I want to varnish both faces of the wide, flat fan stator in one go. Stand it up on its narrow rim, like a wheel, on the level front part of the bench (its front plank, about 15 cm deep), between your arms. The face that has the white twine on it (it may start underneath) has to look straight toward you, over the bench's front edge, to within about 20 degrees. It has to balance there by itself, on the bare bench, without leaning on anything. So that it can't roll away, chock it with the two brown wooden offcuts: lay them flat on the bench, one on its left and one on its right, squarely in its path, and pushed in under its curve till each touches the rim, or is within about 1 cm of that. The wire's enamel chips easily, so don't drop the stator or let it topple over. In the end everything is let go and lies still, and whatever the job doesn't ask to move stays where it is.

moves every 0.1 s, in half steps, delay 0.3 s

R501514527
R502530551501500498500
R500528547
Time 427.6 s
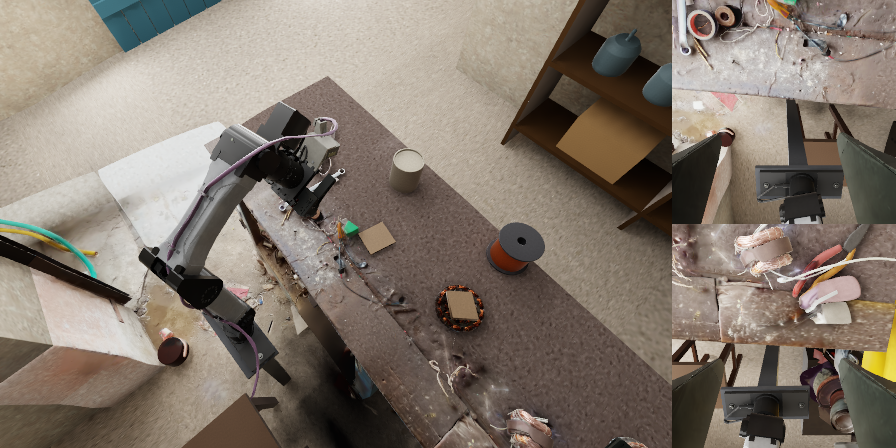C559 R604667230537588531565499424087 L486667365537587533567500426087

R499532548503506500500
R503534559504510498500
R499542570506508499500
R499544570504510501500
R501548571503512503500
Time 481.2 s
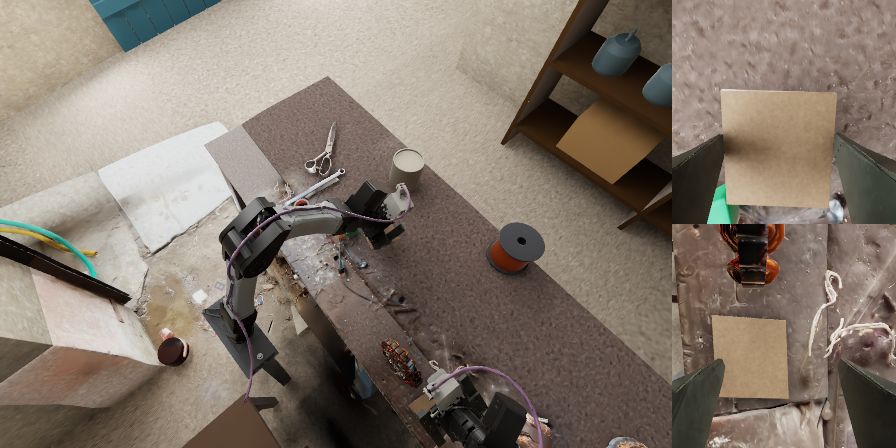C559 R564731267471573562580483557086 L541729378567570526532505405080

R493508489 L489486404507560498490
R496506492 L489486404507560498490
R498502496 L489488404507560498490
L489488404508560496490
L487490406508560496490
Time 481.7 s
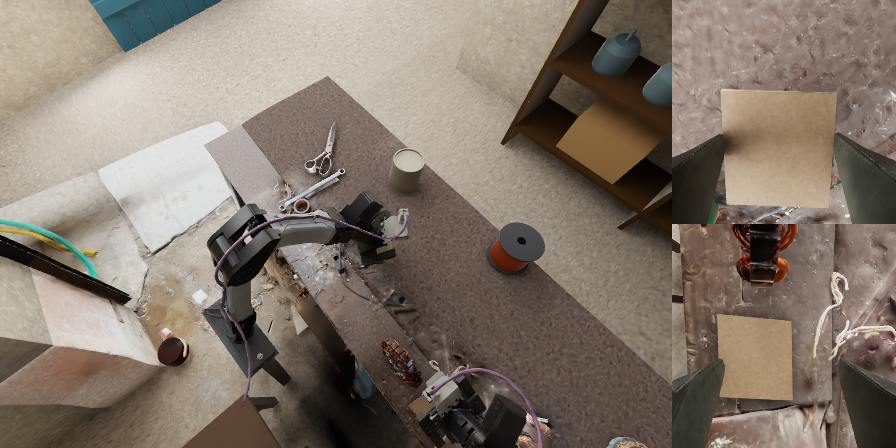C559 R563732266469572562579484559086 L538730362569572504497508400080

L486490405507560498490
L484490406507560498490
L486490408507558495490
L486488408508558494490
L483490408507558495490
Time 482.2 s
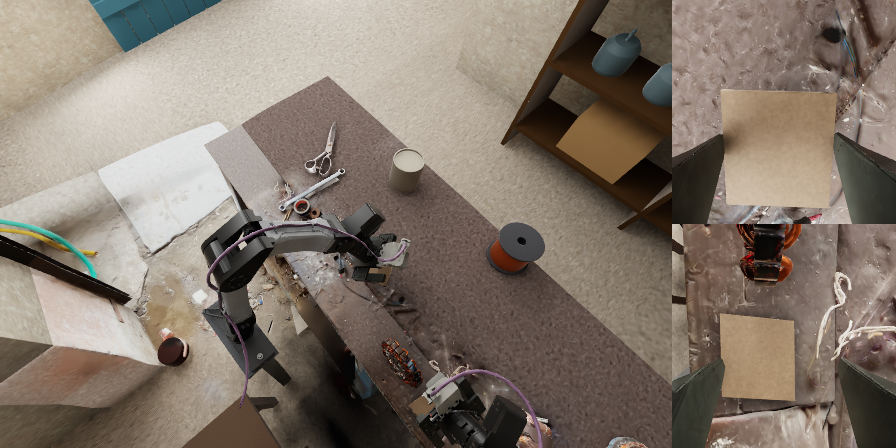C559 R563732266468572562579484559086 L536731346564575481461510408080

L483490408505558497490
L483496408504554495490
L486498408503550497490
L488496433501536496490
L487506440497522500490
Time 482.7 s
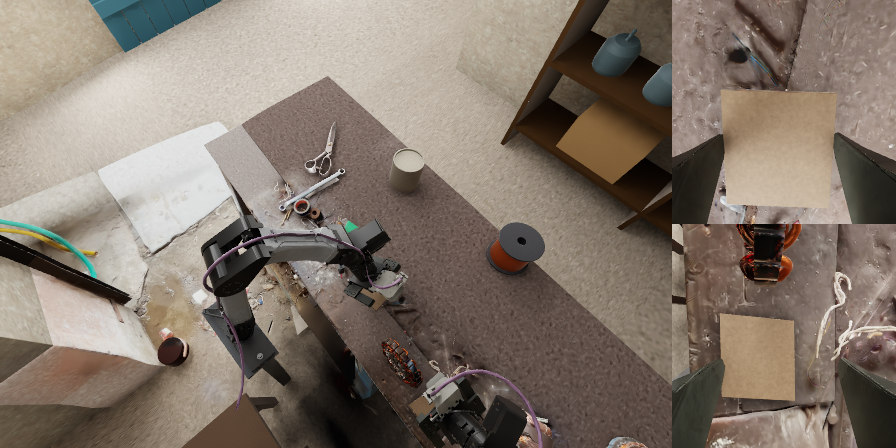C559 R563732266468572562579484559086 L533732330552577463431511428080

L484514445496514502490
L479522444492508506490
L480522446494506508490
L482518456494502508490
L483516467494500508490
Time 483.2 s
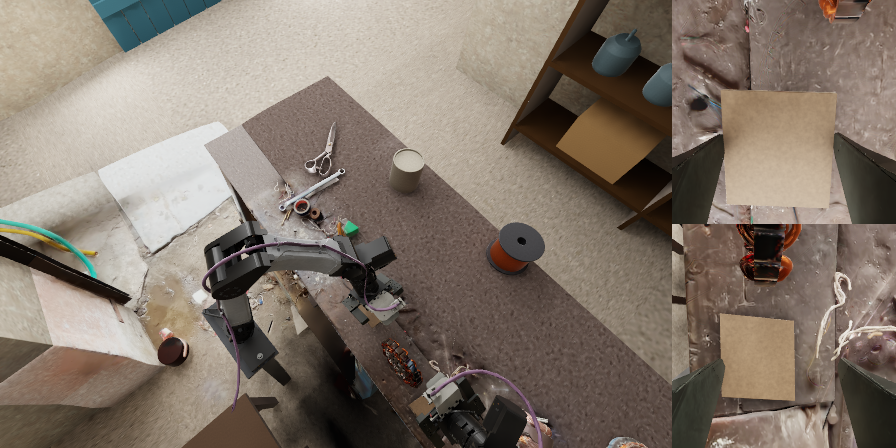C559 R563732266468572562579484559086 L532734319544578455420511441080

L482516472494498508490
L483518473494498508490
L480520471494498508490
L480522471495498509490
L480522471494498510490
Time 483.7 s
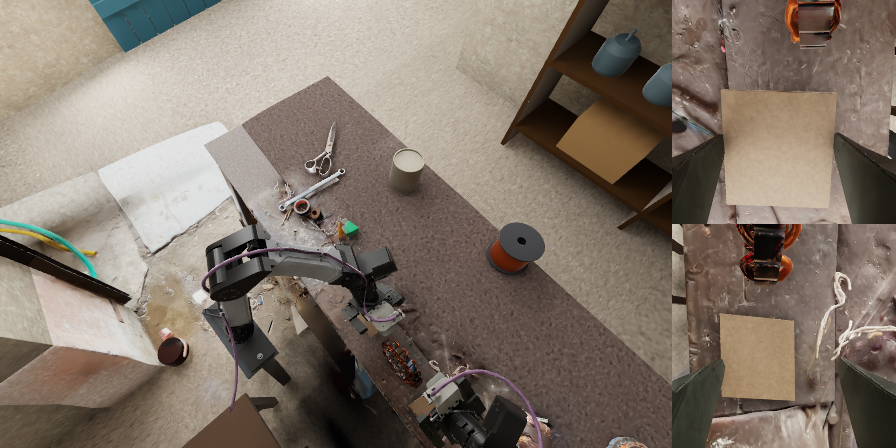C559 R563732266468572562579484559086 L532735315542578453419509442080

L481520473495498509490
L483520480495498509490
L482518485495498509490
L482516487496498507490
L483514486496498507490
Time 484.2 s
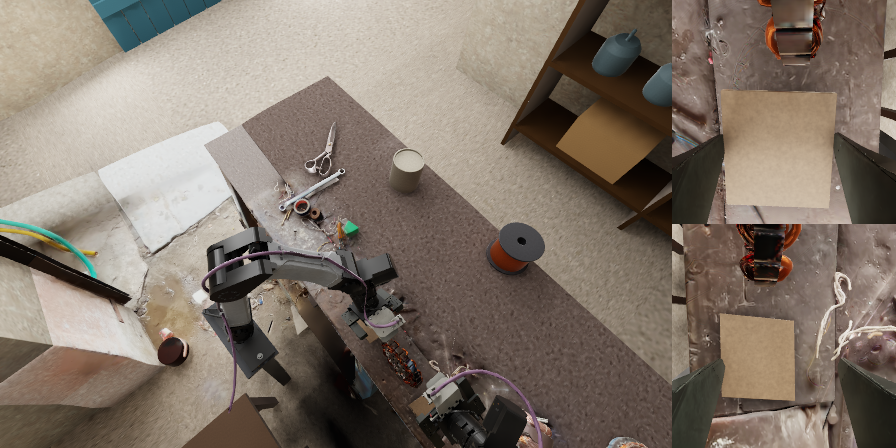C559 R563732266468572562579484559086 L532737312541577452419508442080

L483514486496498507490
L482514487496498507490
L486510491
L492506494
L498502496
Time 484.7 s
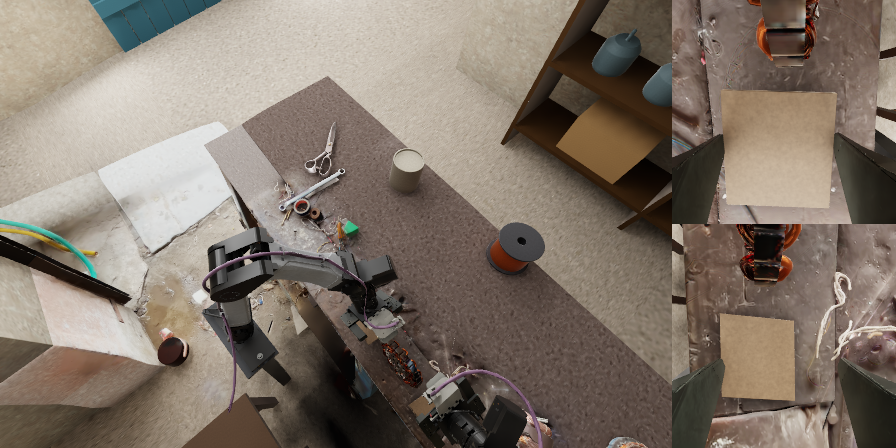C559 R563732266468572562579484559086 L530738311540578451419505442080

hold
hold
hold
R497512497496500502500 L504508495
R495522493492500504500 L506516490496500502490
